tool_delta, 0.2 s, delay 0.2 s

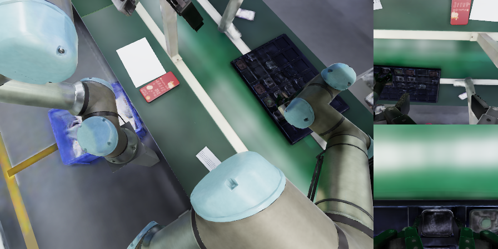R 408 737 248, 0 100 0, -48 0 88, 48. L 4 339 364, 42 87 24, -54 3 84, 88. Camera 765, 0 96 27, 100 0 0

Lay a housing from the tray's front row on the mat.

R500500482500500500460
